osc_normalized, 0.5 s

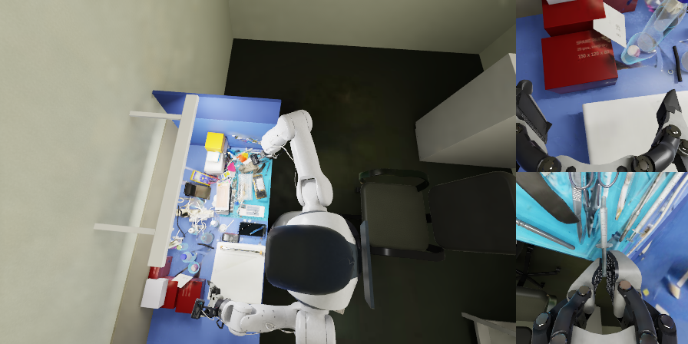R 201 -562 43, 5 -10 -99, 46 -88 11, 4. L 456 244 191, 80 -11 -59, -15 -99 -2, 121. Camera 212 -44 1329, 3 -30 -95, -100 -9 -1

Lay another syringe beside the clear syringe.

[0.114, 0.305, 0.160, 0.012, 0.009, 0.063, 1.00, 0.000, 0.000, 0.000, 0.000, 0.000, 0.000, -1.00]
